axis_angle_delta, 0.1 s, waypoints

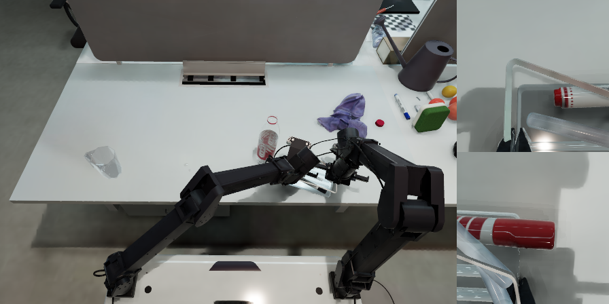R 322 -339 15, 15 -6 -99, -34 -94 1, 2. L 387 -205 14, 65 -24 -72, -36 -93 -2, 2. Camera -123 20 841, 56 0 -83, 1 -100 1

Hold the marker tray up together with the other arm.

right position: -0.1 -0.1 -0.2; rotation: -0.28 0.27 -0.92 0.3; gripper: 2.1
left position: -0.1 0.0 -0.2; rotation: 0.44 0.79 0.43 0.4; gripper: 2.1
